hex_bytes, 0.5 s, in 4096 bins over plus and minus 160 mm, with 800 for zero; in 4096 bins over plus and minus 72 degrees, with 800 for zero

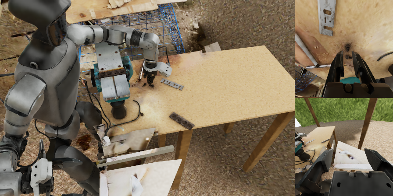R -184 622 243, 95 25 19, 18 5 -98, 80. L 8 819 772, 1 100 -1, -29 -1 -96, 20. Camera 849, -1 77 64, 100 1 0

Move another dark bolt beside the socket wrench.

8008008008008008000007FE80280A8087FA801C06
